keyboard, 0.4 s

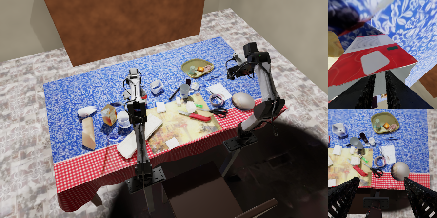R 415 910 923, -19 88 44, 92 1 39, 94. L -162 1159 974, 6 96 29, -43 -24 87, 22. Camera 1233, 0 80 60, 100 0 0

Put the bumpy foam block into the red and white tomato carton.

L> d10 r64 s8 i6 e2 j1
